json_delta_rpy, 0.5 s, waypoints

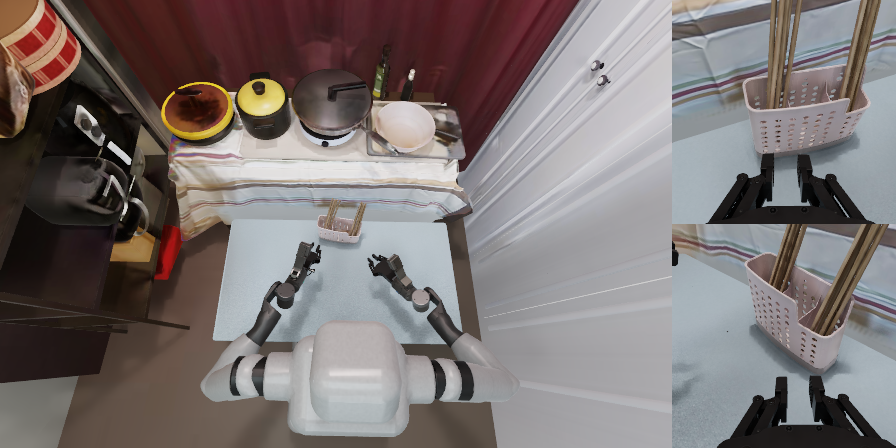R 406 -114 191, 71 60 -37, 64 -77 -1, 18. L 444 115 216, 84 -33 -43, -37 -93 0, 19. Camera 55 46 1390, 38 -1 -92, 2 -100 2

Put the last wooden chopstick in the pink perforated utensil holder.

{"done": true}
